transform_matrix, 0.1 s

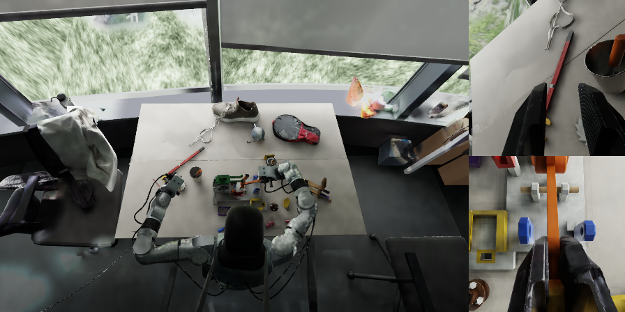R 333 -83 98, -8 60 -80, 99 13 0, 9. L 303 297 154, 89 -15 -44, -37 -80 -48, 24. Camera -92 37 1154, 46 1 -89, 7 -100 2
right matrix: -0.106 0.991 -0.080 0.333 0.790 0.133 0.598 -0.083 0.604 0.001 -0.797 0.098; gripper: 0.009
left matrix: 0.279 -0.369 0.887 0.303 -0.584 -0.798 -0.148 0.297 0.762 -0.477 -0.438 0.154; gripper: 0.024

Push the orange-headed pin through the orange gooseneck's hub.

right matrix: -0.103 0.992 -0.077 0.331 0.791 0.129 0.598 -0.076 0.603 0.001 -0.798 0.096; gripper: 0.000
left matrix: 0.280 -0.368 0.887 0.303 -0.584 -0.798 -0.147 0.297 0.762 -0.477 -0.438 0.154; gripper: 0.025
